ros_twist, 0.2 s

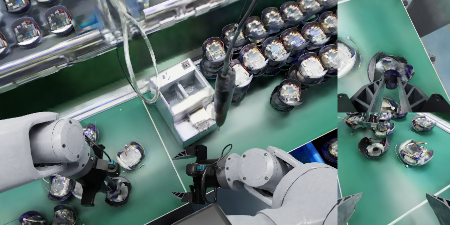R 175 -71 70, 38 64 -67, 86 -51 1, 82. L 220 96 91, -29 -13 -95, -87 46 20, 17. Camera 94 -15 802, 32 -15 -94, -43 -90 0

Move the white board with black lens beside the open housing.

right_twist: {linear: {x: 0.000, y: 0.000, z: 0.000}, angular: {x: 0.00, y: 0.00, z: 0.00}}
right_gripper: {position: 0.082}
left_twist: {linear: {x: -0.016, y: -0.107, z: -0.010}, angular: {x: 0.19, y: -0.31, z: -0.24}}
left_gripper: {position: 0.003}
